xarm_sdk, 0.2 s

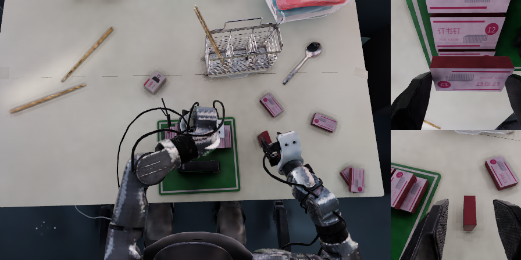R 286 -206 100, 78 25 -58, 30 -95 -1, 42. L 302 32 75, -2 28 -96, -100 -1 2, 68. Camera 149 7 863, 21 -1 -98, -1 -100 1
right.set_servo_cartesian([286.0, -205.9, 100.4, -179.4, -54.6, 16.9])
right.set_gripper_position(440)
left.set_servo_cartesian([301.8, 31.9, 74.9, 179.0, 16.4, -89.6])
left.set_gripper_position(702)

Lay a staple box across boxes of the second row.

right.set_servo_cartesian([285.8, -206.6, 99.8, -180.1, -54.6, 17.2])
right.set_gripper_position(434)
left.set_servo_cartesian([302.5, 31.0, 76.5, 179.7, 16.4, -89.9])
left.set_gripper_position(574)
